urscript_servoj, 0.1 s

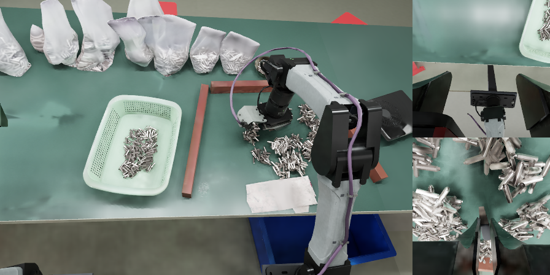R joints 6 132 108 -70 0 -102, 435 -304 35, -7 -1 -100, 95 31 -7, 12. L joints 11 85 111 -88 4 10, 271 356 317, 46 2 -89, 1 -100 -1, 87. Camera 2 3 736, 48 -10 -87, -5 -99 9
servoj([0.0999, 2.2994, 1.8764, -1.2208, 0.0058, -1.7863]) # right
rq_move(219) # right
servoj([0.1988, 1.4887, 1.9324, -1.5370, 0.0759, 0.1680]) # left
rq_move(0) # left

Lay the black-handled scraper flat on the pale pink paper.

servoj([0.0897, 2.2081, 1.9279, -1.3157, 0.0008, -1.7879]) # right
rq_move(255) # right
